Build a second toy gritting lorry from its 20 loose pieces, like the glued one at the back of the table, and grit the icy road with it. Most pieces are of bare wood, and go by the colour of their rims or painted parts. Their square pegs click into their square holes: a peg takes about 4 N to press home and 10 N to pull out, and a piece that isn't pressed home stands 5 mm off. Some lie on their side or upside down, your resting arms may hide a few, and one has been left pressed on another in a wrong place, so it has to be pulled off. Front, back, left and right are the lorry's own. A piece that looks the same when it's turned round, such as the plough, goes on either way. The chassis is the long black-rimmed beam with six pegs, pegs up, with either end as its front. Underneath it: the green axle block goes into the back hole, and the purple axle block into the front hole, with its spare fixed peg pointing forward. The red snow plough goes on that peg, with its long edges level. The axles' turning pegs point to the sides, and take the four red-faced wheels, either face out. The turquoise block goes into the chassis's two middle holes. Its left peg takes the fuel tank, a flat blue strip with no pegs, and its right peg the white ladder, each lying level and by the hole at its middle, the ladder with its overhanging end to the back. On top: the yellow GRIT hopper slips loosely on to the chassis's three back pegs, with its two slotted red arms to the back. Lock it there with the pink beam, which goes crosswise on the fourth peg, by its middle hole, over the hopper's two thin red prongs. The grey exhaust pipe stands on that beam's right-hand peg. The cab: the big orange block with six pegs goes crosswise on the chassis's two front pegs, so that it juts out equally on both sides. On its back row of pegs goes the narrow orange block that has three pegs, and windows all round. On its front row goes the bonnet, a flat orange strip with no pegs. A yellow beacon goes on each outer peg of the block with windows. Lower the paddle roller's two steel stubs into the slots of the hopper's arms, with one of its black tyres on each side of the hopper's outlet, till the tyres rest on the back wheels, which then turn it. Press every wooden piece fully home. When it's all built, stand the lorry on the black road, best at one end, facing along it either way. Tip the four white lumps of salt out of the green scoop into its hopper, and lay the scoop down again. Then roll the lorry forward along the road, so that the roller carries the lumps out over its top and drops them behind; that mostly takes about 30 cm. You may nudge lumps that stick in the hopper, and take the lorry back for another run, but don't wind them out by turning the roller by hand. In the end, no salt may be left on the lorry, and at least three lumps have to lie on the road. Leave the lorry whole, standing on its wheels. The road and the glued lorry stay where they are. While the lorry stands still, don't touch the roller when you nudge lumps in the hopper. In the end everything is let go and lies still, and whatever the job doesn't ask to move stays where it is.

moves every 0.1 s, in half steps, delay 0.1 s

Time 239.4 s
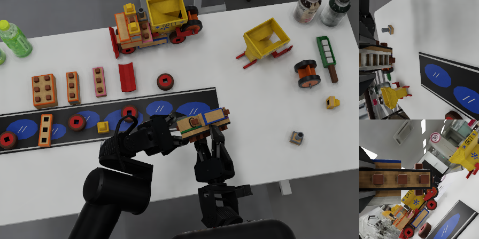C572 R515731324486501599424564488031e591713220 L503733325568561541466477591041e437712223

R494502485511488482490e534494526 L458458475
R494500489509490485490 L466466484
R494504489507490483490 L473488506508506513500
R492504485512486478490 L473504518512516526500
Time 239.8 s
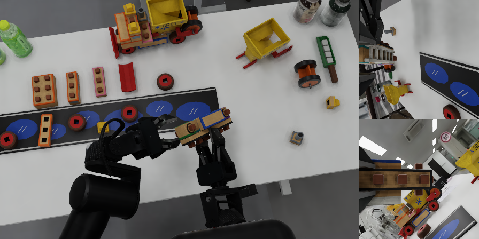C572 R515731321479497598433573488031e596712223 L496729322567562540469475592041e432710223

R493506481512484474490 L470510532515520533500
R493508481512484474490 L474514534515520533500e475480539
R493506481512484474490 L478516535515520531500e482482536
R493508483512484474490 L478516535516520529500
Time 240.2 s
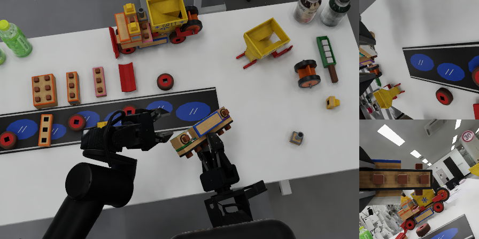C572 R514732318468492594450586490031e601710226 L490732328557573538489460591041e426706229

R493508481512484474490 L476518535515520531500
R493508481512484474490 L476516535515518533500
R495508481512484474490 L478516535515520533500
R495508481512484474490 L478516535515520531500
